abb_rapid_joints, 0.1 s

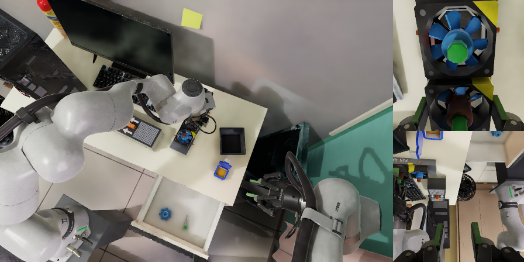R joints -12 -2 -7 -129 44 94 46, 435 -263 286, -14 78 -61, -98 -17 0, 34. L joints -1 40 -22 -100 21 135 -33, 618 63 50, 0 1 -100, 2 -100 -1, 73. Camera 294 -122 1147, 26 13 -96, 47 -88 1
T_ROB_R: MoveAbsJ [-12.3,-1.5,-6.8,-129.0,44.0,93.8,46.0], vmax, fine, tool0;
T_ROB_R: g_MoveTo 33.5;
T_ROB_L: MoveAbsJ [-1.2,40.1,-22.3,-99.6,20.8,135.4,-33.5], vmax, fine, tool0;
T_ROB_L: g_MoveTo 72.6;

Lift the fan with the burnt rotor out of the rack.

T_ROB_R: g_MoveTo 33.7;
T_ROB_L: MoveAbsJ [1.0,34.4,-24.8,-101.4,18.4,131.7,-31.7], vmax, fine, tool0;
T_ROB_L: g_MoveTo 32.9;
